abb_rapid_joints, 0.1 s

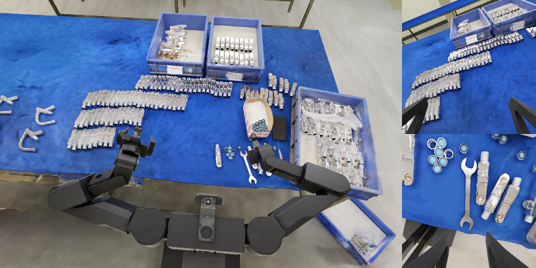R joints -90 55 90 -127 -83 -54 82, 387 -234 187, 25 1 -97, 29 -95 7, 43. L joints 91 -75 -52 143 64 45 -82, 346 299 427, 93 0 -36, -12 -95 -30, 99. Camera -111 19 1220, 52 3 -86, 7 -100 1
T_ROB_R: MoveAbsJ [-90.1,55.3,89.6,-126.6,-83.2,-53.6,81.7], vmax, fine, tool0;
T_ROB_R: g_MoveTo 43.0;
T_ROB_L: MoveAbsJ [90.5,-75.1,-52.1,142.5,63.8,44.8,-81.9], vmax, fine, tool0;
T_ROB_L: g_MoveTo 99.3;

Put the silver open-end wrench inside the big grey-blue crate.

T_ROB_R: MoveAbsJ [-83.6,53.8,91.5,-119.3,-86.8,-49.3,81.9], vmax, fine, tool0;
T_ROB_R: g_MoveTo 32.0;
T_ROB_L: g_MoveTo 99.1;
